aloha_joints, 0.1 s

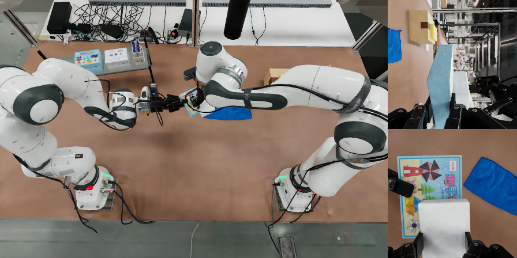R joints 56 4 2 -111 -1 116 31, 301 -36 304, 0 0 -100, 47 -88 0, 59. L joints 6 7 -42 -150 -126 110 74, 332 52 265, 9 -100 0, 0 0 100, 27. Camera -204 25 1159, 40 -2 -91, 1 -100 2
[0.108, 0.127, -0.735, -2.614, -2.204, 1.914, 1.293, 0.30, 0.985, 0.062, 0.034, -1.939, -0.011, 2.018, 0.534, 0.67]

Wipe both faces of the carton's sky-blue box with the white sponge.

[0.108, 0.126, -0.735, -2.614, -2.203, 1.915, 1.293, 0.00, 0.965, 0.156, 0.018, -1.819, -0.009, 1.989, 0.502, 0.22]
